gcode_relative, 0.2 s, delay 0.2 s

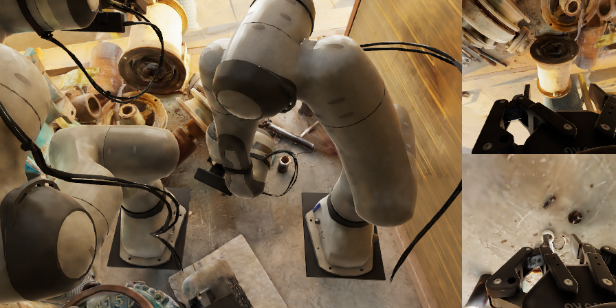R 176 59 50, 12 -1 -99, 41 91 4, 37. L 350 313 541, 48 0 -88, 1 100 1, 88. Camera -318 0 1049, 50 5 -86, 5 -100 -3

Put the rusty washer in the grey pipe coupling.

T1 G91 G1 X-1.5 Y4.5 Z2.7 A0.5 B1.0 C-1.9 S37.0
